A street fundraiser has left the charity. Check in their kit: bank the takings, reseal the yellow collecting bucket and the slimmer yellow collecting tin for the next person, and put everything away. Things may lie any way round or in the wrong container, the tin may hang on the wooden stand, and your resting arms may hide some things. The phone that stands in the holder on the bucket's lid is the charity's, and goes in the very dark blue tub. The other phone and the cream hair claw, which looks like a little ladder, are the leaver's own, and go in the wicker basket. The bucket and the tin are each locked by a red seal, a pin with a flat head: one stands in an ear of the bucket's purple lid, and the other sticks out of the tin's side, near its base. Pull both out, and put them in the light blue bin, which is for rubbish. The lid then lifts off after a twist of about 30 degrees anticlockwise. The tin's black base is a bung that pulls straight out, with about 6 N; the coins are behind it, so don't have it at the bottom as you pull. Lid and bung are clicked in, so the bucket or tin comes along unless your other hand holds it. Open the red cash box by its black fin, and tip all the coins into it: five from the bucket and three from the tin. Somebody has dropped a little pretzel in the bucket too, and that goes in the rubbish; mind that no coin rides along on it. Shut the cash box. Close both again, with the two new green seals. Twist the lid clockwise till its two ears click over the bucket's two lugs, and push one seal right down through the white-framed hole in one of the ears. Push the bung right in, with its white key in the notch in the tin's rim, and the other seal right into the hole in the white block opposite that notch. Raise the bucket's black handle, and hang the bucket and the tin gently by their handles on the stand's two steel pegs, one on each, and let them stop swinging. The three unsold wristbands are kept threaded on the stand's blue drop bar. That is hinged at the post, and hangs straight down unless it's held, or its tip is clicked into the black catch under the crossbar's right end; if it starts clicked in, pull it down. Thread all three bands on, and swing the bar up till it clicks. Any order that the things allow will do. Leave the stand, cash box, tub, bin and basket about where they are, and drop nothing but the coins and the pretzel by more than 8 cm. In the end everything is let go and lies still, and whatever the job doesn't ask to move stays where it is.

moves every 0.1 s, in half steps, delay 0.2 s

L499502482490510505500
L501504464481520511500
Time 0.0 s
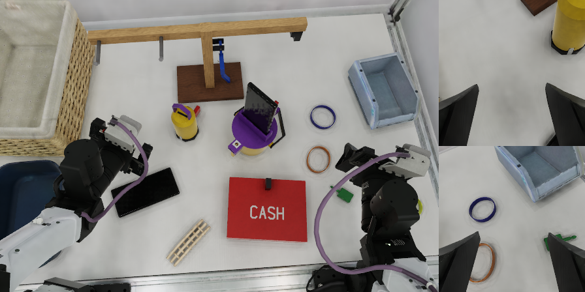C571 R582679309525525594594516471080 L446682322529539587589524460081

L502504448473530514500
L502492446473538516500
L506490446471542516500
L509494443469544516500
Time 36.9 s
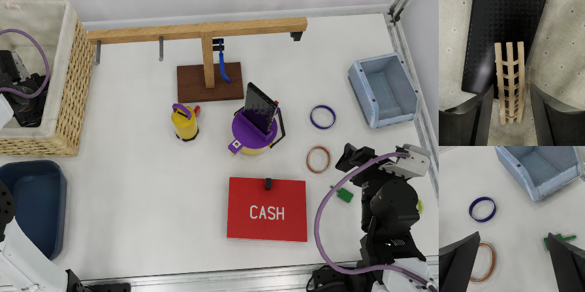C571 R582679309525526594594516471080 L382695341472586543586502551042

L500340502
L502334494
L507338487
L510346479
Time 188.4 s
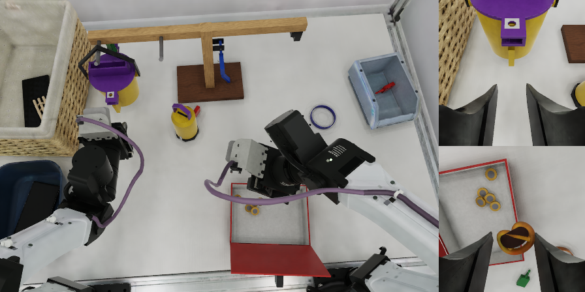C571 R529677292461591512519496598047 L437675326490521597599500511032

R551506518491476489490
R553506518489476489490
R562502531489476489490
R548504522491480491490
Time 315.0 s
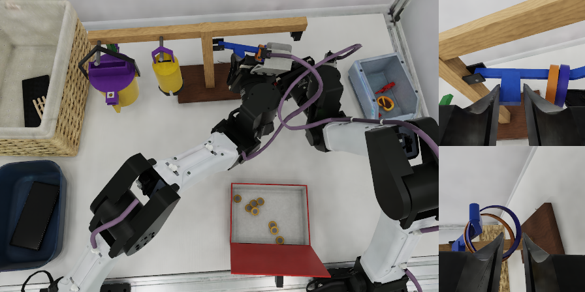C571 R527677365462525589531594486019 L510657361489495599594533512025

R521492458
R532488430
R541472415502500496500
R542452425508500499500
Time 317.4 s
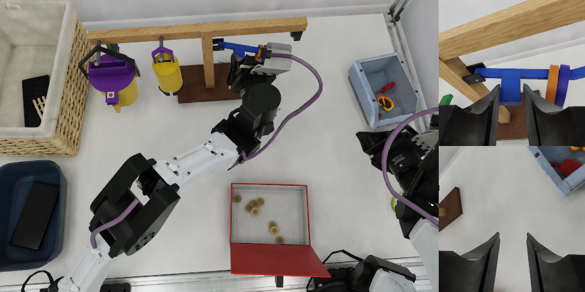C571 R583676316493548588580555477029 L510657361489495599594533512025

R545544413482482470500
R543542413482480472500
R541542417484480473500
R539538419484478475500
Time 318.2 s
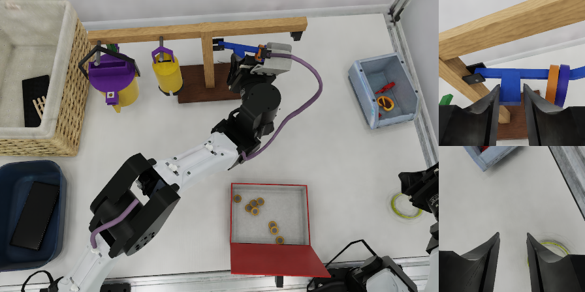C571 R608682294511558581593523471029 L510657361489495599594533512025

R511510467497478486500
R508504475499478488500
R508502477501482490500
R508500481503484490500
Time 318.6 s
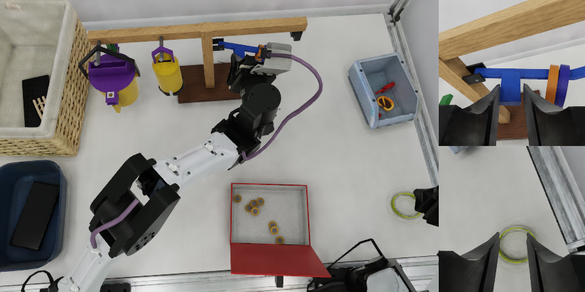C571 R615684286516560578596510473029 L510657361489495599594533512025

R503498486503484492500
R497500490504486496500
R496496494504486496500
R495498494506488498500
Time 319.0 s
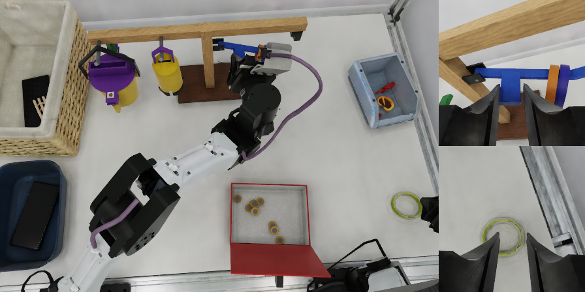C571 R619686282518561577597504475029 L510657361489495599594533512025

R495498494506488500500
R495498494506490500500
R490496499506490502500
R486494503506490504500
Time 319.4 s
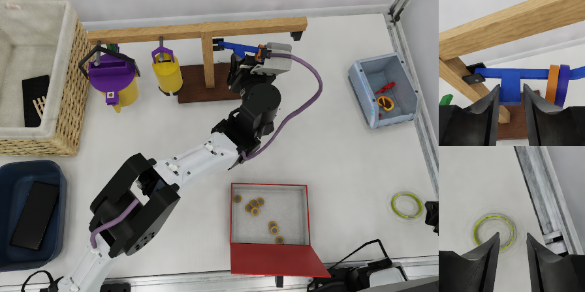C571 R621686280519561576597499476029 L510657361489495599594533512025

R481494507508490505500
R481496507507490507500
R480498504507492507500
R480498504507492509500
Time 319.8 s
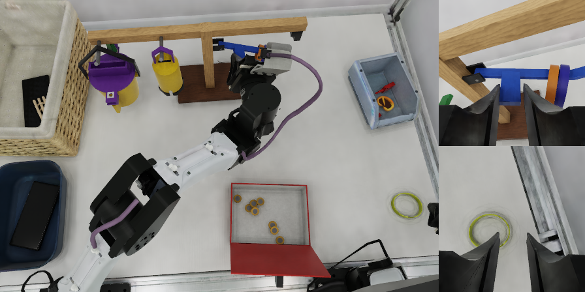C571 R622686280520562576597497477029 L510657361489495599594533512025

R482498505507492507500
R486498505505494506500
R490498503504496504500
R496500502
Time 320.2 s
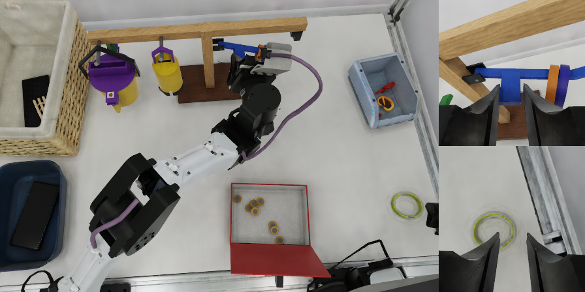C571 R621686280517560578598500479029 L510657361489495599594533512025

hold
hold
hold
R504498500
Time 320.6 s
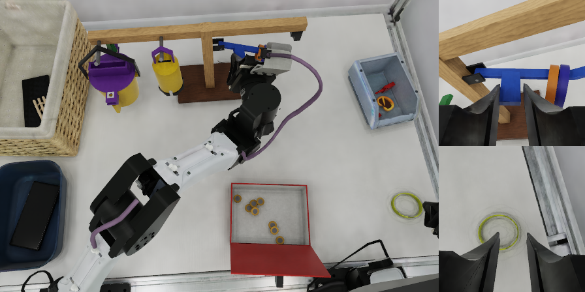C571 R619686280514559579598502481029 L510657361489495599594533512025

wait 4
R504524504500498498500
R505542508500494498500
R507556513500492498500
R499562512498492500500
R495542510500492498500
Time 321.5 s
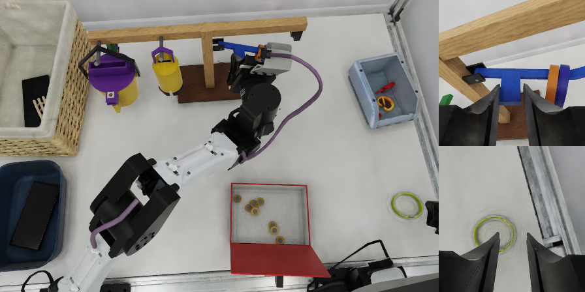C571 R621687281515559580598501481029 L510657361489495599594533512025

R497528510501494492500
R501522508503496490500
R493532507500496494500
R488534505
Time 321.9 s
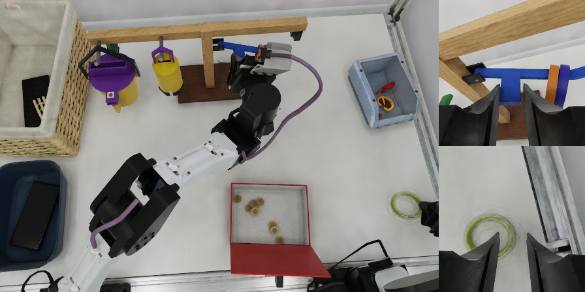C571 R622693282512560579598503483029 L510657361489495599594533512025

R490530505
R492528505
R492524503
R488524501
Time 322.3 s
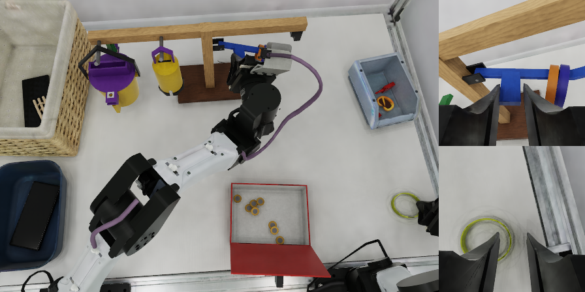C571 R622696283512559580599501484029 L510657361489495599594533512025

R488522499
R486520499
R486520497
R486516497
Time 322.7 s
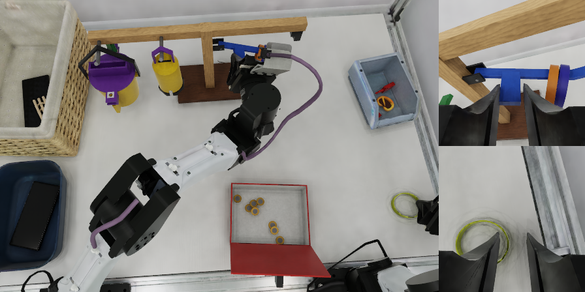C571 R623698284512558580599500485029 L510657361489495599594533512025

R484516497
R484516495498500506500
R484516495498502506500
R486514495
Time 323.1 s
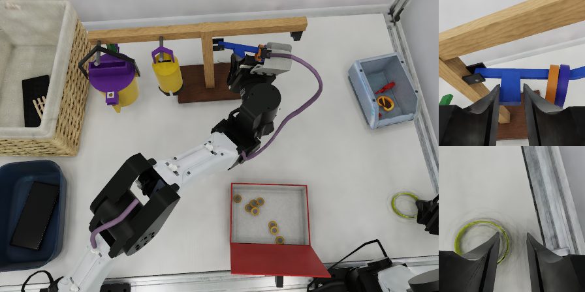C571 R623698284512558581599499485029 L510657361489495599594533512025

R490510497
R496504500
hold
hold
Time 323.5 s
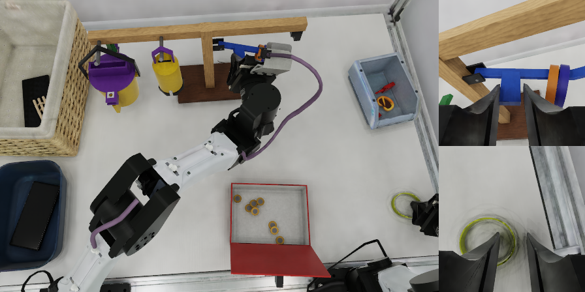C571 R621700283511559580599502485029 L510657361489495599594533512025

hold
R502500500498500498470
R502500500498500498470
R500500500500500500481
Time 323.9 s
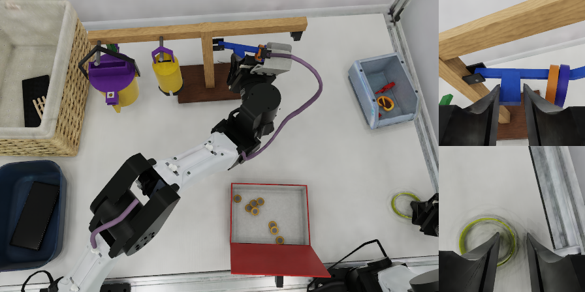C571 R621700283512559580599502485024 L510657361489495599594533512025

R500500498500500500494
R500500498498500500495
R500500498498500500495
R498466500
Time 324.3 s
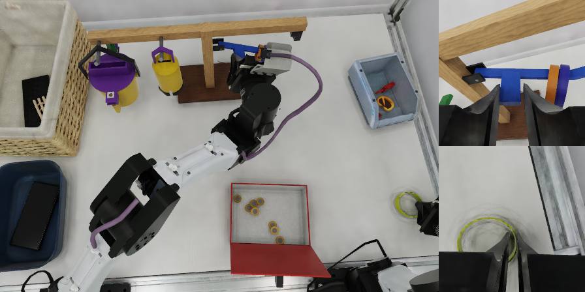C571 R621700283511559580599502485006 L510657361489495599594533512025

R496434504500500502495
R478428526503500510495
R464436553506500521495
R445466560503500534495
R439484561503506542495
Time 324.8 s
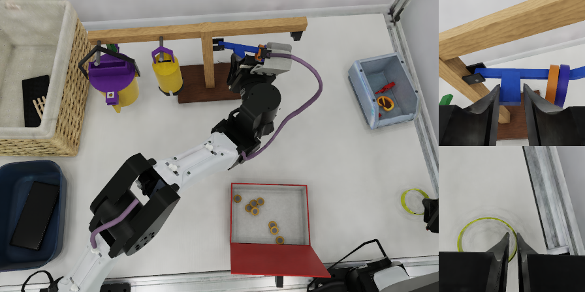C571 R620692285513558581599499486006 L510657361489495599594533512025

R451480566505510539495
R456474575507512537495
R461470581509512533495
R465468585511514533495
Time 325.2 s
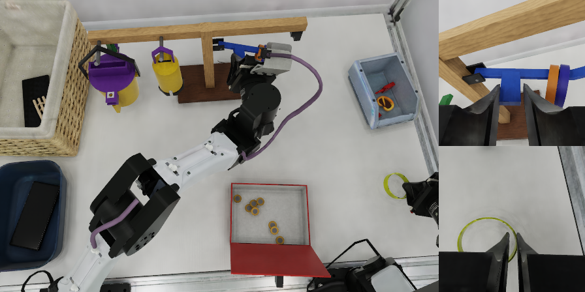C571 R609691294499560580598517488006 L510657361489495599594533512025

R469466588512514531495
R469462592514514529495
R468460596516514529495
R468458596518512528495
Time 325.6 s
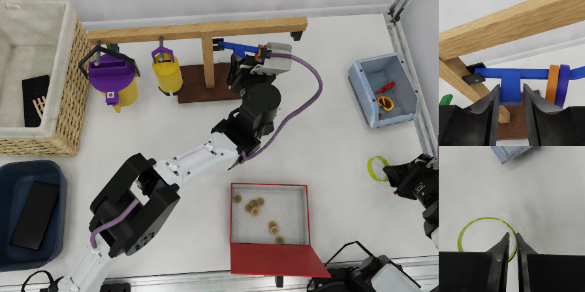C571 R599690304490559580593534487006 L510657361489495599594533512025

R468456598518512530495
R468454600518512530495
R466452602518512528495
R462452603520512530495
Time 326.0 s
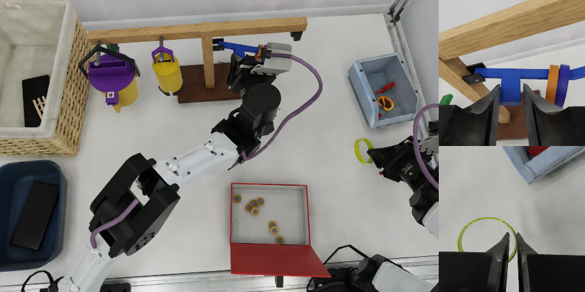C571 R591689314483556581586549485006 L510657361489495599594533512025

R460454603520512530495
R462454601520512530495
R462452603520512530495
R459448605522510532495
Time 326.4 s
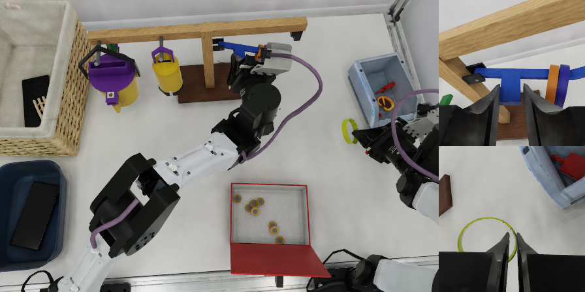C571 R582688326477551583577561484006 L510657361489495599594533512025

R458448603522510532495
R456450603522510532495
R454450601522510532495
R454448601522510532495
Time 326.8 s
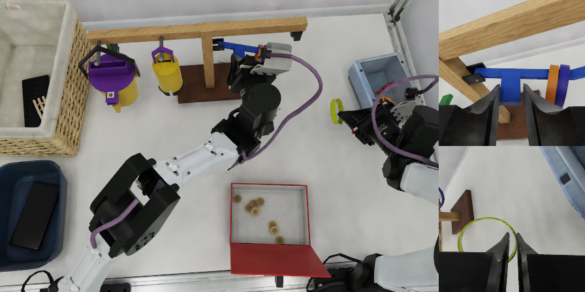C571 R574686338472545585567573483006 L510657361489495599594533512025

R454448601522510532495
R454448601521508534495
R456450595520508532495
R470454576518508526495
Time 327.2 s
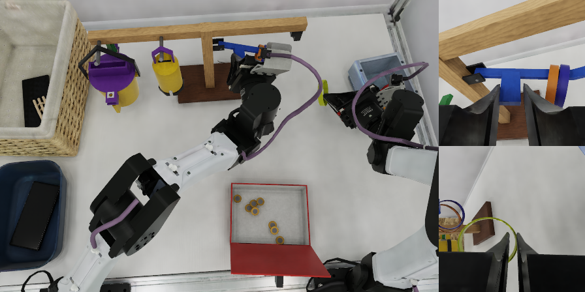C571 R565684349467538586554582484006 L510657361489495599594533512025

R477454564516508521495
R481456559517506517495
R481458559517506517495
R480464553515504515495
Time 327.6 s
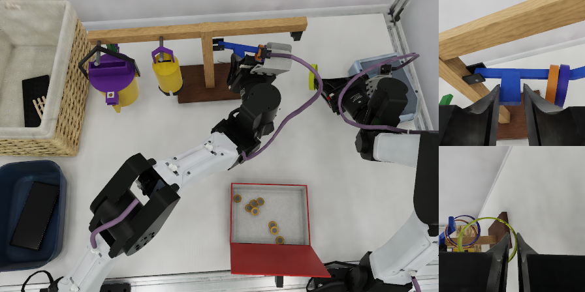C571 R559682358465532588544589485006 L510657361489495599594533512025

R483466543515504513495
R487466539515504509495
R491464537515504509495
R491464539515504507495
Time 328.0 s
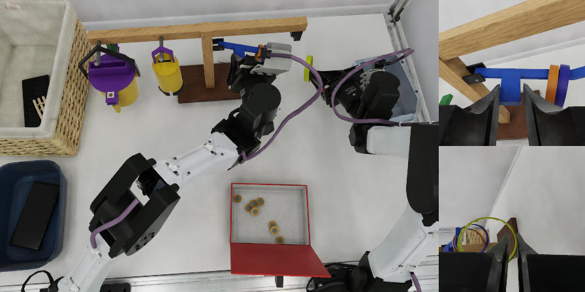C571 R556682362464529589538591485006 L510657361489495599594533512025

R491466537515504507495
R491468535513502507495
R494470530514502505495
R498470526514502503495
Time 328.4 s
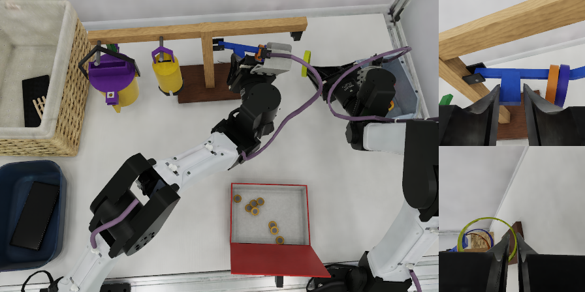C571 R555681365464527589534593486006 L510657361489495599594533512025

R500470522514502501495
R500472520512502501495
R500472520512502501495
R500472520512502501495
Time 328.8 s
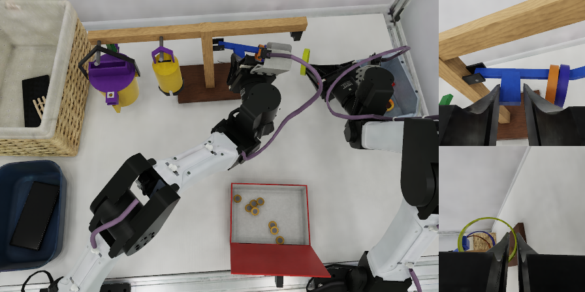C571 R554680366464526590533594486006 L510657361489495599594533512025

R501474518512502501495
R499484512508500501495
R500494506
hold
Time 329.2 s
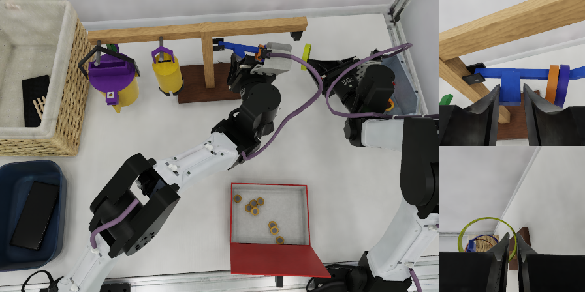C571 R554677368465522591532594490005 L510657361489495599594533512025

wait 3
R474498496
R446494494
R422496492
R412494491
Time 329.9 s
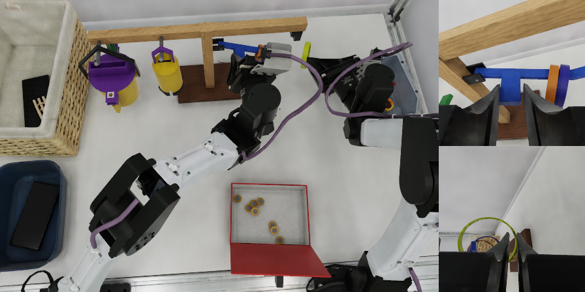C571 R553677369464520591532594491005 L510657361489495599594533512025

R422494492
R434492497500508500495
R456500500502510500495
R474508504502510500495
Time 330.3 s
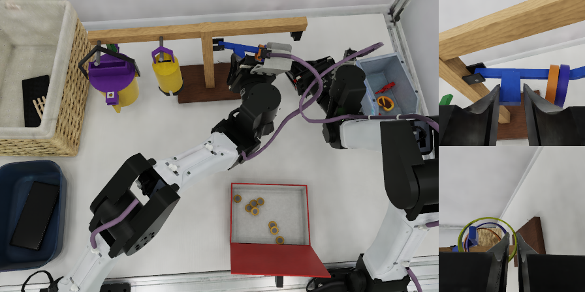C571 R537677367461521590533594492005 L510657361489495599594533512025

R494508505502508500515
R505510506500506500515
R506508502498504498513
R504502502
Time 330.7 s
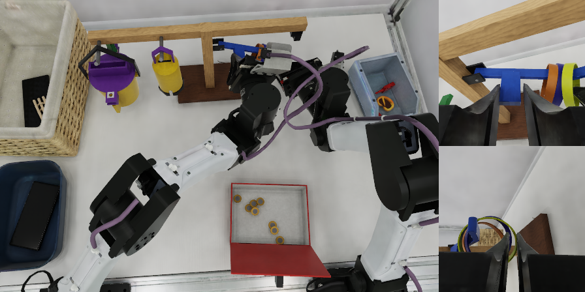C571 R531678367463520591532594492012 L510657361489495599594533512025

R504500502
R504500502
L500504500
R510498479
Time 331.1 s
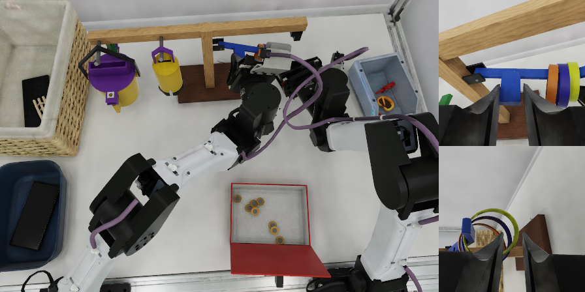C571 R532678367464521591532594491019 L510657361489496599594533512025

R517496457
R523494438
R528482430
R527462442508500503500
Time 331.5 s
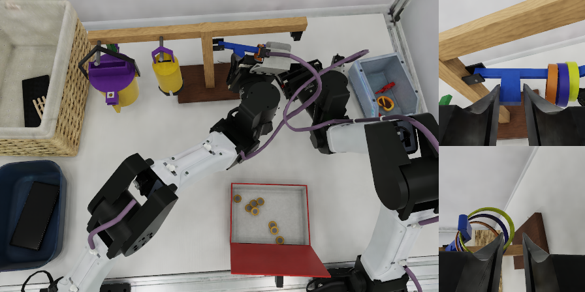C571 R533681364464523591533594489019 L510657361490497599594533510025

R526456454510500503500
R521464462510500503500
R516476473506500502500 L500498500499500492490
R514482481 L500494500499500482490
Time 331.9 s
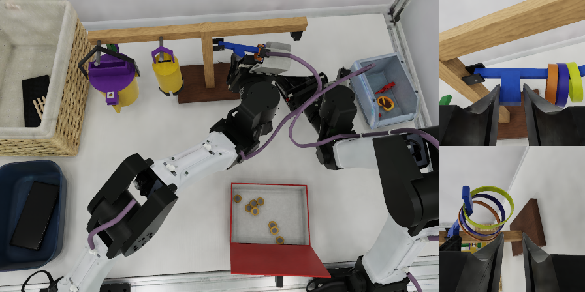C571 R535679356465523591533594489019 L510657361490497599594533510024

R511484489 L500492498500500472490
R511484489 L500490498503500468490
R511486489 L500490498503498468490
R511486489 L500490500503498468490
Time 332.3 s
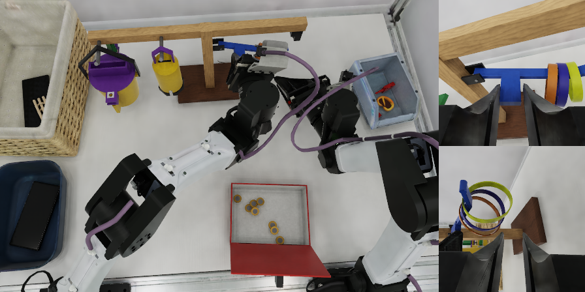C571 R535678355465522591533594490019 L510656361491497600596526510024

R509486491 L498490500502498470490
R502488494 L498490500503498468490
R496494496 L498490500502498470490
R496502496 L498490498500498470490
